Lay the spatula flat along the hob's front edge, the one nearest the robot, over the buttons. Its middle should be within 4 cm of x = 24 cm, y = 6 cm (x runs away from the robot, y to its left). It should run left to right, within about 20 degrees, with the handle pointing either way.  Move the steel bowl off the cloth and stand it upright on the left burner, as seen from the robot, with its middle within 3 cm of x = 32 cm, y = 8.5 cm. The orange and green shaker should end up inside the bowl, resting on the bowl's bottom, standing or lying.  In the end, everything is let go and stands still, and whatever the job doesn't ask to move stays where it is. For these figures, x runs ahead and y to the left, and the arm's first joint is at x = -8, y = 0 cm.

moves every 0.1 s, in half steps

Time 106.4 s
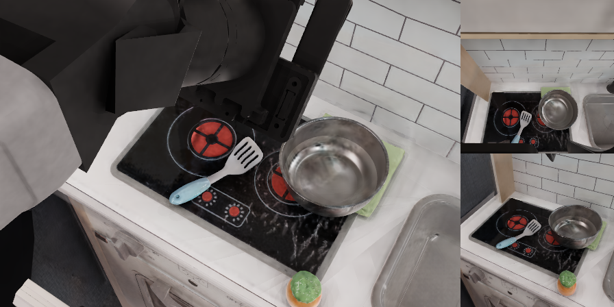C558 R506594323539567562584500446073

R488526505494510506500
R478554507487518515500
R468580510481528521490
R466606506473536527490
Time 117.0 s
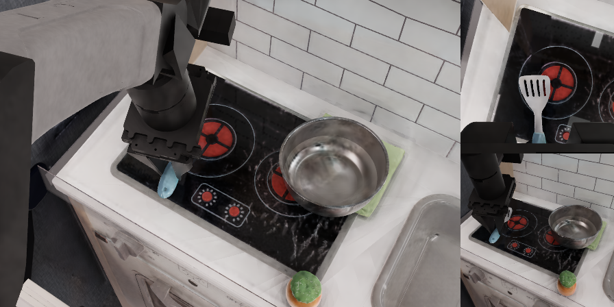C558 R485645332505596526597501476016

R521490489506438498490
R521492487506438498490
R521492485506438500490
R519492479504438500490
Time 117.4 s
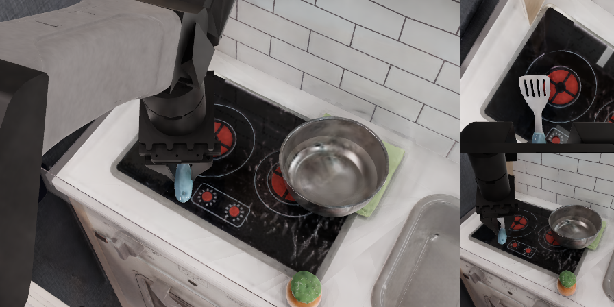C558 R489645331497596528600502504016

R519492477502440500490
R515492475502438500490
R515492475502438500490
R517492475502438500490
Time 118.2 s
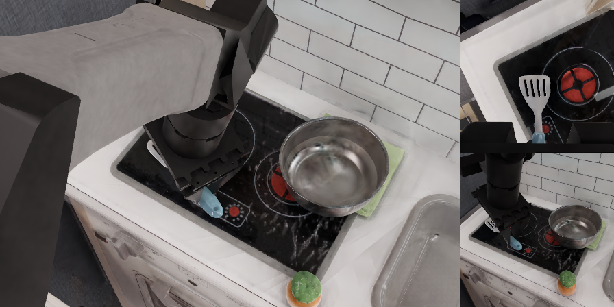C558 R494645326482596523583503556016

R515510485502444500490
R511516487502448500490
R508518492500458502490
R506520494500472502490
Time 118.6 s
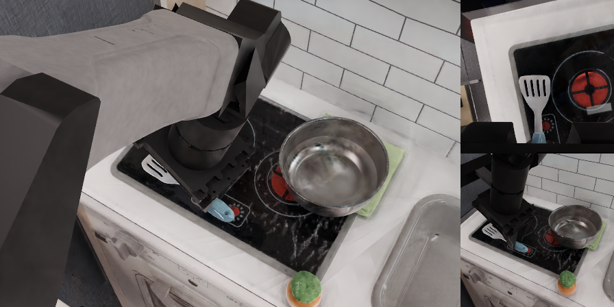C558 R495647325477595519569502573016

R504520494500482502490
R504520496500490500490
R504524496
R504522496
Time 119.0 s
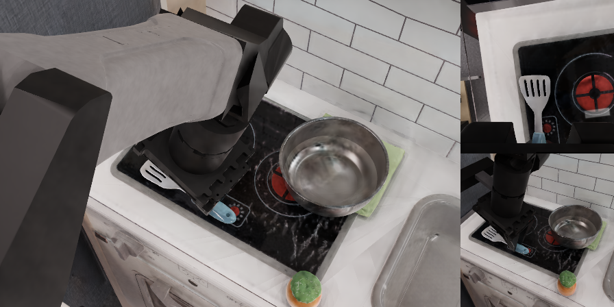C558 R495648325476595518565502576016

R504520496
R504514496
R504510496
R504510496
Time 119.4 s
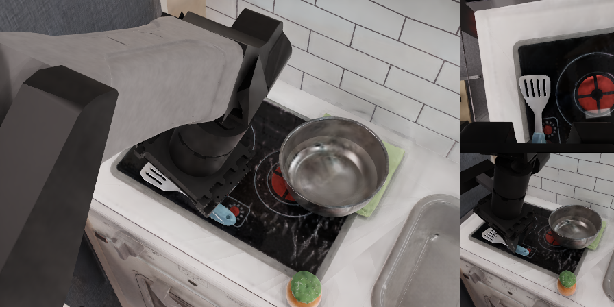C558 R495649325475595518565502576016

R504510496
R504508496500500500533
R502508498500500500533
R500504498500500500530
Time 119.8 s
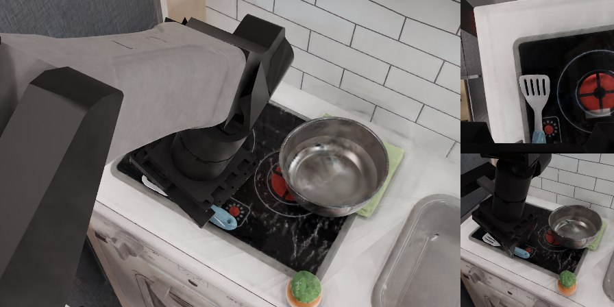C558 R495650324475595518564502576045

R500502500500500500509
hold
hold
hold
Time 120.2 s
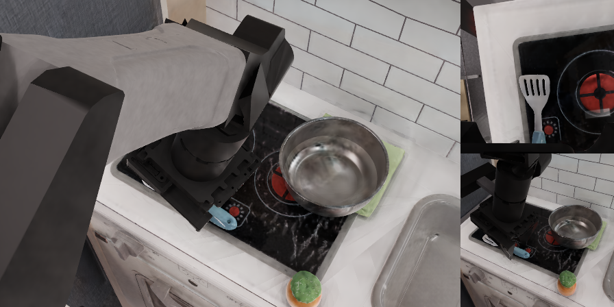C558 R495651324476595518564502577048

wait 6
R500464500
R500428500
R520390499506502496500
R542360502515502489500
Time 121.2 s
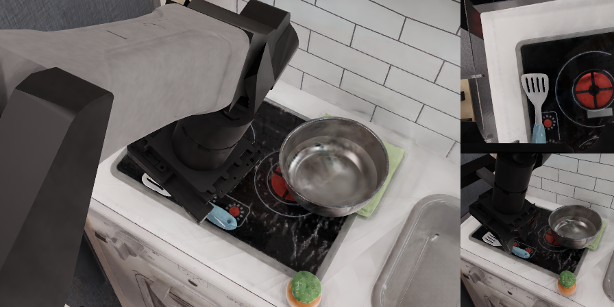C558 R497644324476595518565503576048

R568386493517502487491
R575424484513502487491
R569466478508500492500
R555482481504496494500
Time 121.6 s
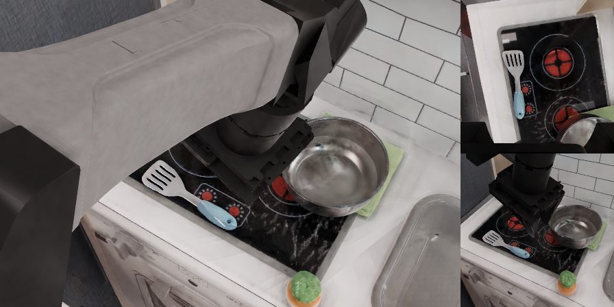C558 R509633322482595526568493573040

R534484494502494496500
R530484502504494496500
R528486503504496496500
R532486498504498496500
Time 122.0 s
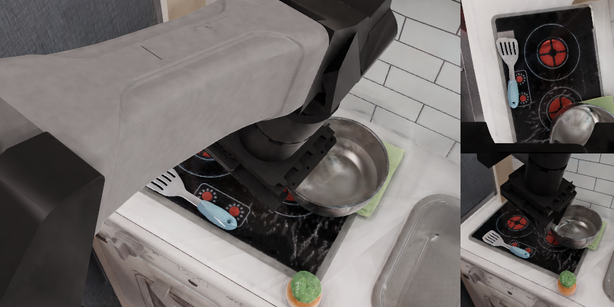C558 R514633321483595527567491574039

R530486500504498496500
R526486503504498496500
R522484505504496498500
R522484505504498498500
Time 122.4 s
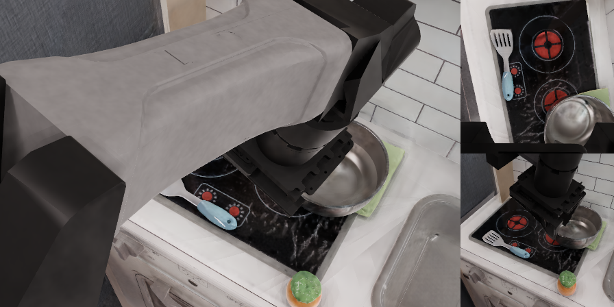C558 R518633321485595528567489573039

R522484503504498498500
R518486501
R512488503
R506488504
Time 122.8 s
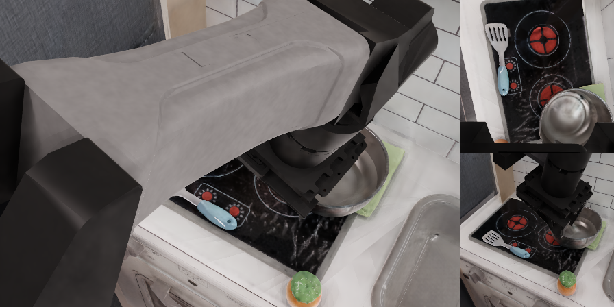C558 R521632320485595529567488573039

R502486506
R502486504
R502486504
R502486504
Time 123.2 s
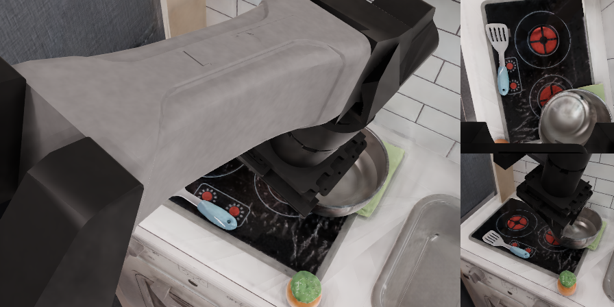C558 R521632321485595529567488574039

R502488504
R500492502
hold
hold
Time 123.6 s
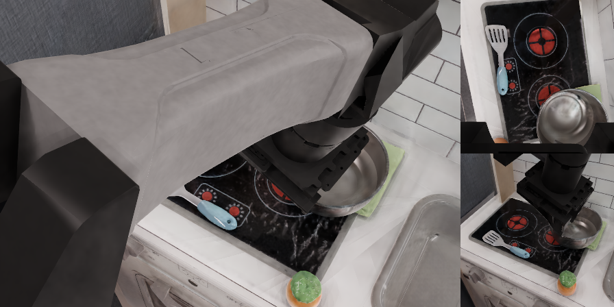C558 R521631321485594529566488574039

hold
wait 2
R500516504
R500536508
R501552510
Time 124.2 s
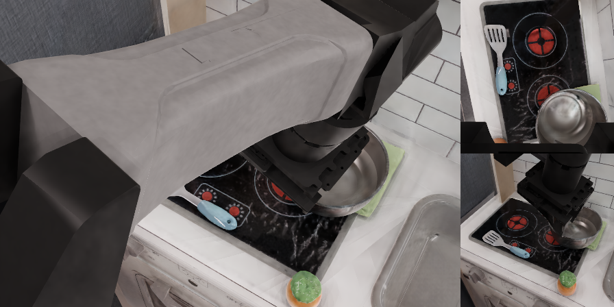C558 R521632321485594530566487574039

R497566510
R495566510
R497556510
R499544512
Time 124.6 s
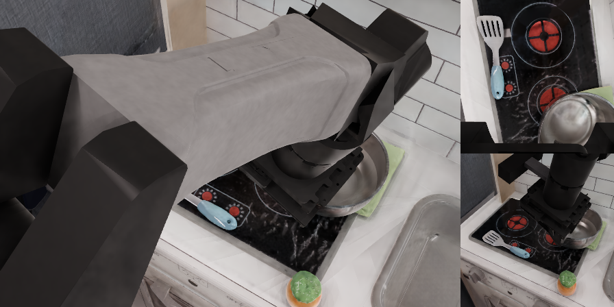C558 R521640322485595529566488574039

R497538512
R495530510
R492524506
R490520503
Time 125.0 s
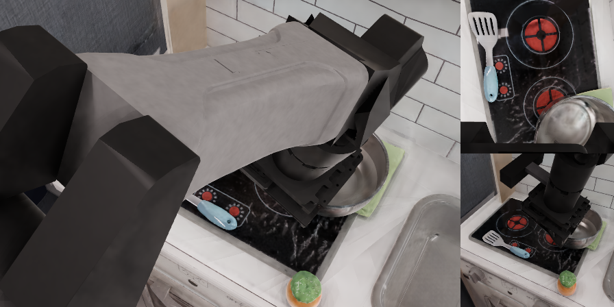C558 R522642323486594530566487574039

R490518501
R490516499500502500479
R496508500500502500479
R500504500500500500491
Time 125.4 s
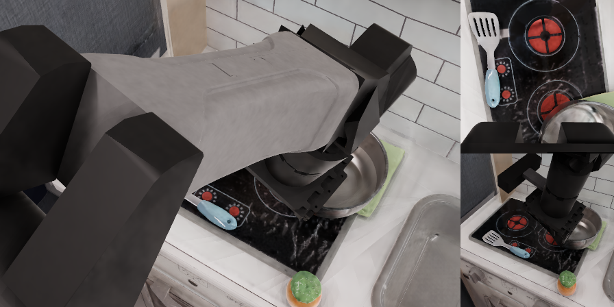C558 R520644323485594529567488574014

R502496502502500498509
R502496502
R502496502
hold
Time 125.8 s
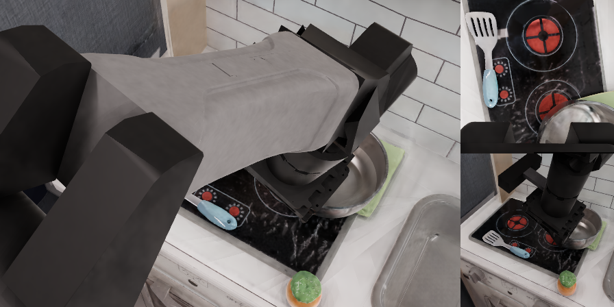C558 R521644323486594530567487573017

hold
hold
R500498498500500500483
R500498498500500500483
R500498498500500500495
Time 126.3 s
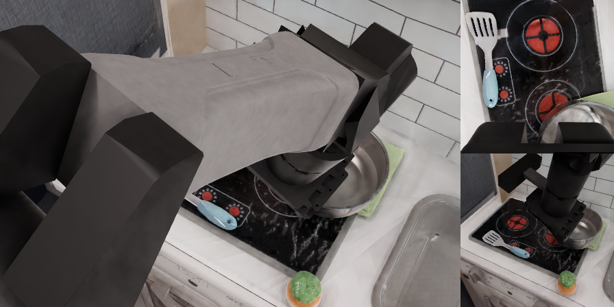C558 R521644323486594530567487573005

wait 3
R500472498
R500446498
R500446498
R504452504
R506464506
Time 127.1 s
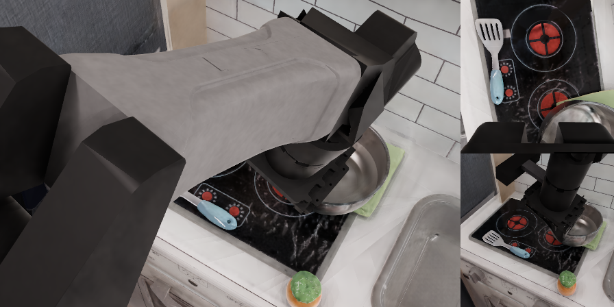C558 R520640322484594529567489574005

R506476506
R508478508
R510478509
R510480509
